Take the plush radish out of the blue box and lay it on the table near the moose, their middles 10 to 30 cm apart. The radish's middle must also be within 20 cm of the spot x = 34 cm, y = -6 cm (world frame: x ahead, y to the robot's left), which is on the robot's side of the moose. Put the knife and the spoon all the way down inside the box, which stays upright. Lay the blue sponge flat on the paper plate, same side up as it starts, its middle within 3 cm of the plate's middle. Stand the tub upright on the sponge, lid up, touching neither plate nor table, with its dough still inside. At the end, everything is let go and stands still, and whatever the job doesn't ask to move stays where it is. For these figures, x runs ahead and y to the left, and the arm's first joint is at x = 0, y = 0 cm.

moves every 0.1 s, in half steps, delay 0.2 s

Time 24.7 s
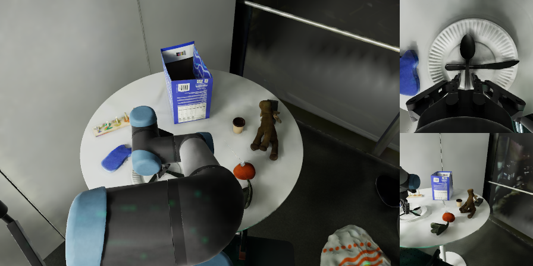C548 R457718392500600500589500455029

R502502498498500500481
R500500498498500500487
R500488498498500500487
R500476500500500500487
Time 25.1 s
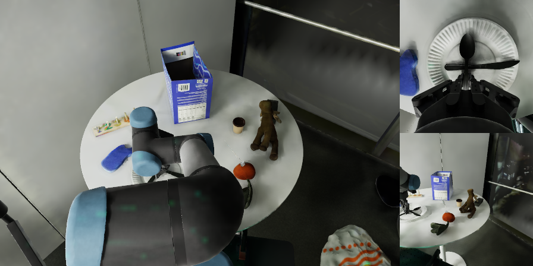C548 R457718391500600500589500455013

R500466500
R500456502
R499462504
R499470504
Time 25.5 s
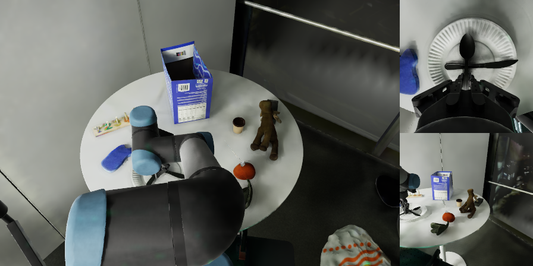C548 R457716391500600500589500455013

R499480504
R499486504
R499490504
R499494504
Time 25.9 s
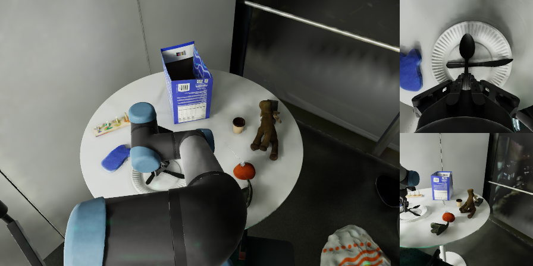C548 R457713391500600500589500455013

hold
hold
hold
hold
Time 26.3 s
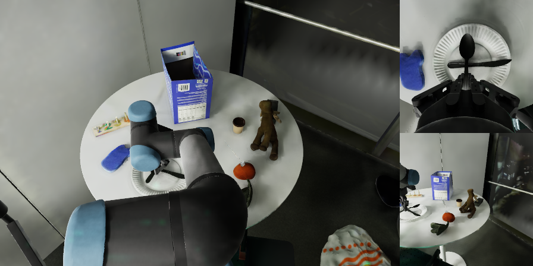C548 R457712391500600500589500455013

hold
hold
R500504498
R500504498
R500504498
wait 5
R502490509500498500490
R508466534500492500490
R519428571500484500490
R532384610500474500490
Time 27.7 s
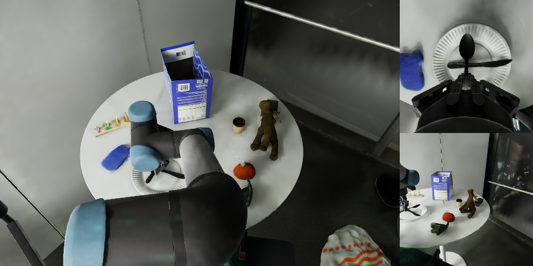C548 R457712392500600500590500455013

R551338644500464500490
R567300663500456500490
R557334629500464500490
R568316627500462500490
